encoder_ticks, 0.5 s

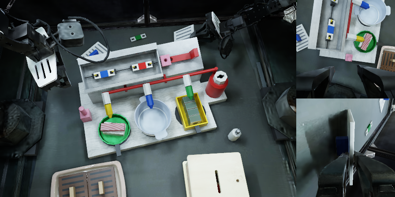R joints -70 21 37 93 51 129, 319 -171 45, 6 84 -53, 5 53 85, 6. L joints 8 -30 24 1 79 -11, 44 224 261, 6 -27 -96, -95 -32 3, 39. Camera -283 18 805, 42 0 -91, -5 -100 -2
1248,2289,2467,3106,2625,3514,6,2143,1712,2321,2065,2948,1918,39

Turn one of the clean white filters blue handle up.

1244,2174,2457,3003,2630,3673,0,2378,1815,2099,2023,3114,2067,48
